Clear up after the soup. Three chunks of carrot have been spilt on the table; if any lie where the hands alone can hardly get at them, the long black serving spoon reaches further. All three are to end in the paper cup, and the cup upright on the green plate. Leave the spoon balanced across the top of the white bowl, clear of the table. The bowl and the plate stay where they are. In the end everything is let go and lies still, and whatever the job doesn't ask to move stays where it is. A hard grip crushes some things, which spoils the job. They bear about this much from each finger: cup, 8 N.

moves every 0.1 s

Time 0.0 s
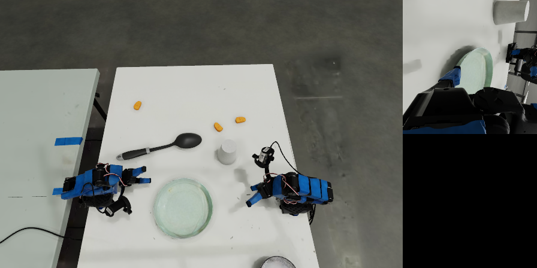C562 R538699300444583508570541559114 L457694306580559512441581496114

R498498504503500502500
R497497507505499503500
R494495512509499504489
R493493516511500505489
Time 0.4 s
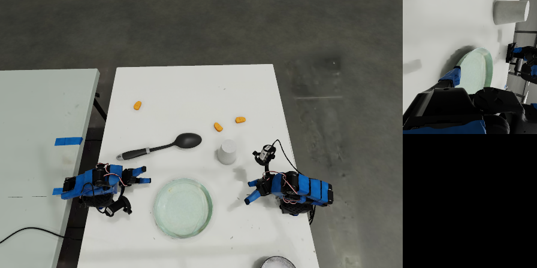C562 R535697304438577515566542562108 L457694306580559512441581496114

R495494520513501505484
R496494522515501504490
R497493523516502504487
R498494524516502502491
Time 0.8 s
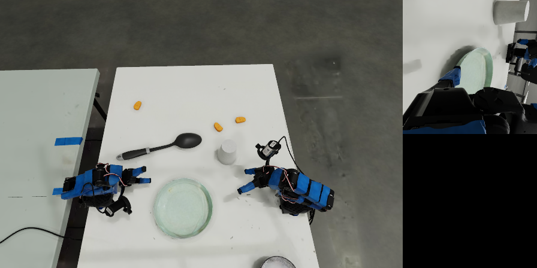C562 R532692313430563534564534569091 L457694306580559512441581496114

R500495524516503500487
R501496523515503499491
R503497522514503498495
R504499518512503497500
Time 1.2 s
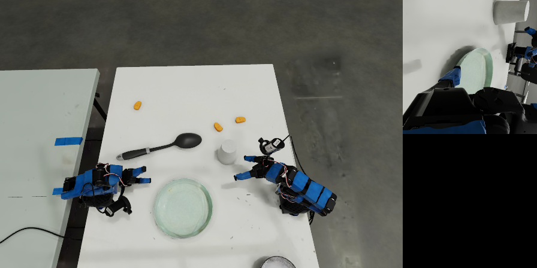C562 R532688323431550552567519572081 L457694306580559512441581496114

R503500514508503497500
R503501510507502497500
R503501509506501497500
R502501507505501497500
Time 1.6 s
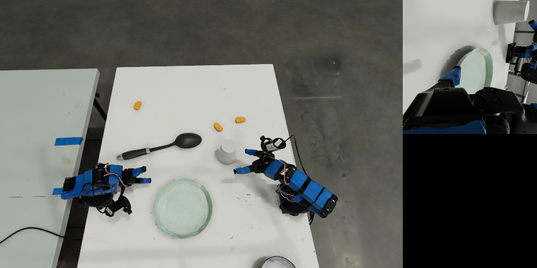C562 R533686328433544560570511570081 L457694306580559512441581496114

R502502505503501496500
R502502504502500497500
R502502504503500497500
R502501505504500497500
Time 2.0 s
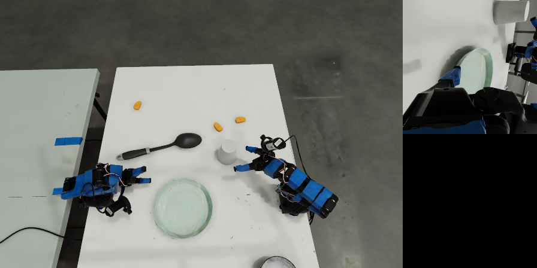C562 R534686331435541564572506569081 L457694306580559512441581496114

R502501505503501497500
R501503502
R500503499
R500503499
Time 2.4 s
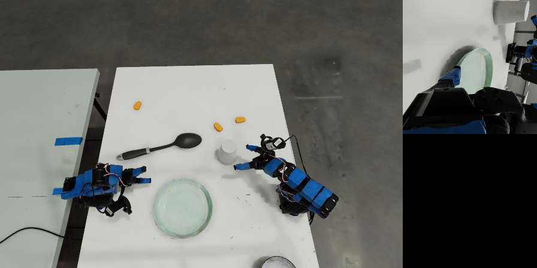C562 R534686332436541565573504569081 L457694306580559512441581496114

R500503498
R500502499
R500503499
R500503499
R500502499
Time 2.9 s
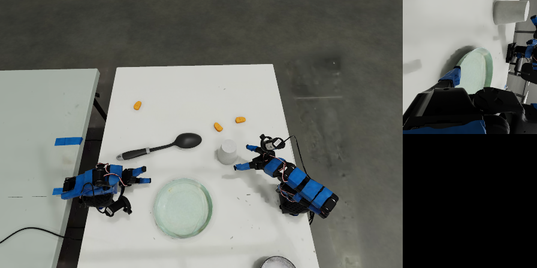C562 R534686332436541565572503569081 L457694306580559512441581496114

hold
hold
R498502501
R497504504
R495506506
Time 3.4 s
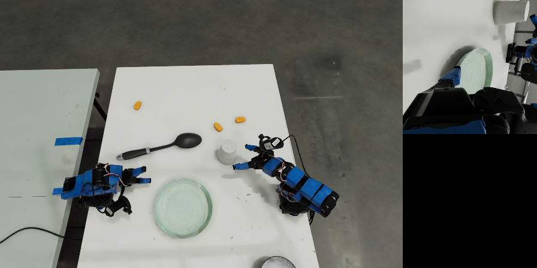C562 R533687333436541565572503569081 L457694306580559512441581496114

R494506507
R493508508
R491509508
R491511508
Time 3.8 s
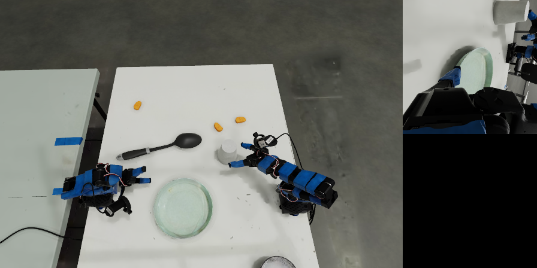C562 R530690336436542565572503569081 L457694306580559512441581496114

R491511507499499499500
R492510507
R492509507
R493507506
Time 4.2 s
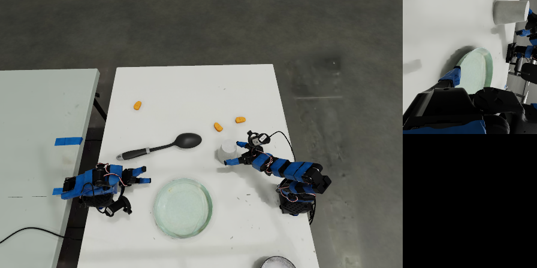C562 R527694339437543565572503569081 L457694306580559512441581496114

R493506505
R494504505501499501495
R495503504501500501495
R497502502500500500493
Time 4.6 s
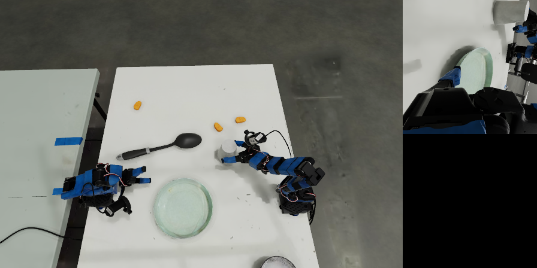C562 R525696341437542565572503569076 L457694306580559512441581496114

R499500501500500500493
R499499500500500501493
R499499500500500500493
R499499500500500500493
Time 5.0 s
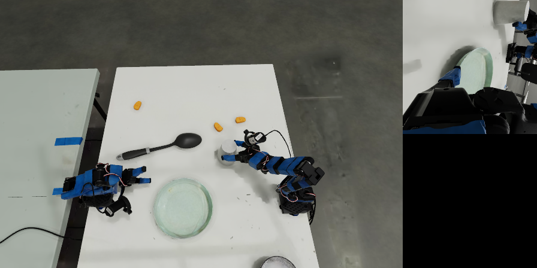C562 R525696341437542565572503569067 L457694306580559512441581496114

R499498501501500501493
R500500500500500500493
R500500500500500500493
R500500500500500500494
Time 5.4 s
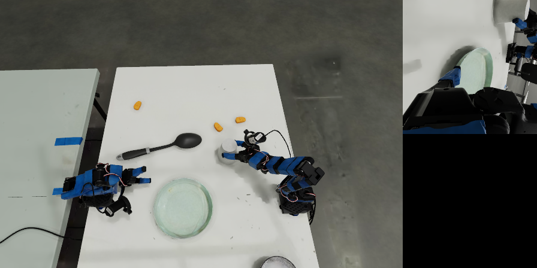C562 R525696341437542565572503569058 L457694306580559512441581496114

hold
hold
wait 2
R500500500500500500495
R500500500500500500495
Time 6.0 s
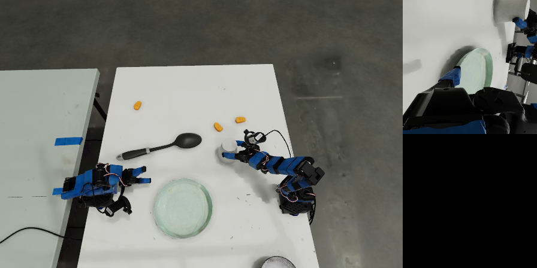C562 R525696341437542565572503569057 L457694306580559512441581496114

R500500500500500500495
R500500500500500500507
hold
R500495499
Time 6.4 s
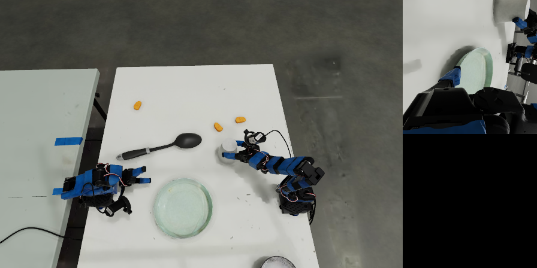C562 R525696341437542565572503569057 L457694306580559512441581496114

R501492499
R501486499502500502500
R501482499503500503500
R501478499503500503500
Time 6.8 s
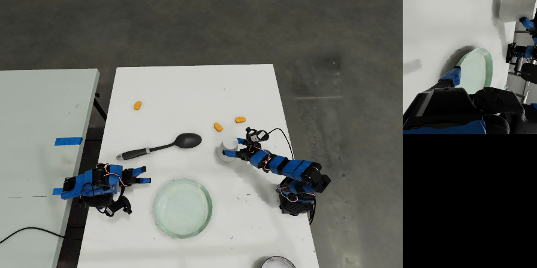C562 R525691341436539566572503569057 L457694306580559512441581496114

R502477499503500502500
R501480500503500503500
R500483500503500503500
R500490500
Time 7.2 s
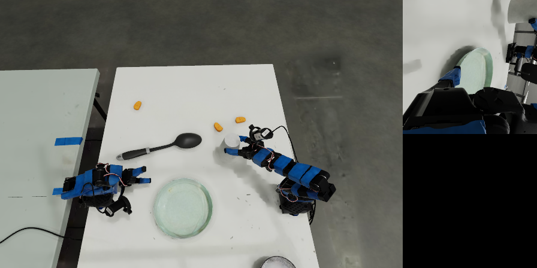C562 R526684340435537566572503569057 L457694306580559512441581496114

R500495500
R500498500
hold
hold
hold
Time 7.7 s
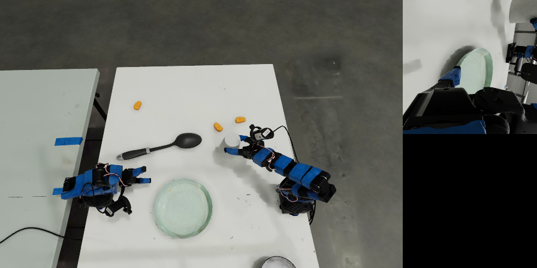C562 R526683340435536567572503569057 L457694306580559512441581496114

R496499498498500503500 L504498498500501497500
R492501496495499507500 L507496496500503494500
R487499494493499511500 L507493494500503492495
R485497493493498512500 L508488494500503490495
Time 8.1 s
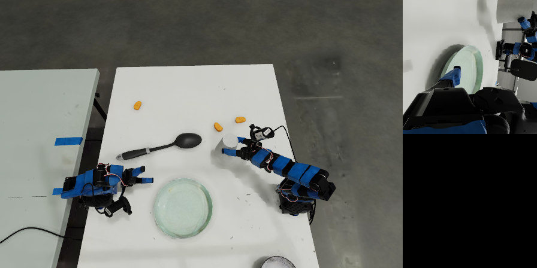C562 R523683339431534563571515569057 L460690305587548511452588498111

R483495491492497513500 L511482493500504486493
R482496490490497514500 L512481492500504485493
R481495489490497515500 L511491491499505491493
R482496489489497514500 L511502492499504498493
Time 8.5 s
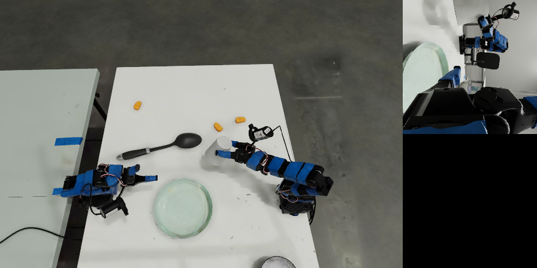C562 R517681335423529557564536568057 L464677303598519508481598502103

R483497487489496513500 L513511491499505503493
R483496487489496513500 L517508488499506499493
R483496487488496513500 L520506486498507496493
R484496486488496513500 L523505484498508492493
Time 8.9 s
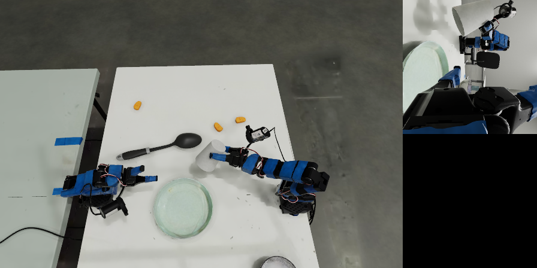C562 R509680329415522547550561561057 L464677303598519507481598502093

R485496485488495512500 L526506482498509491493
R485496485487495511500 L528508480498510489493
R485496485487495511500 L529510478497511487495
R486496485487495511500 L528509476497512484500
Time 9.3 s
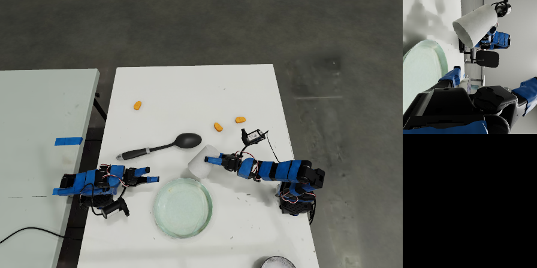C562 R504678323409517538536579551057 L466677302598518506482598502085

R486496483486494511500 L529509474497512483500
R487497483486494510500 L529507473497513481500
R487497483486494509500 L528507472496513481500
R488496483486494509500 L528507471496513480500
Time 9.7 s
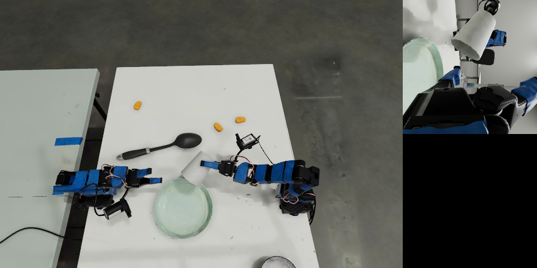C562 R499677317405512527521591535057 L468676301599514503486599502085

R488496482486494509500 L525508473496512482500
R489497481486493509500 L523509475496511483500
R490497482486493508500 L522510476497511484500
R491498484487494506500 L520512477497510486500
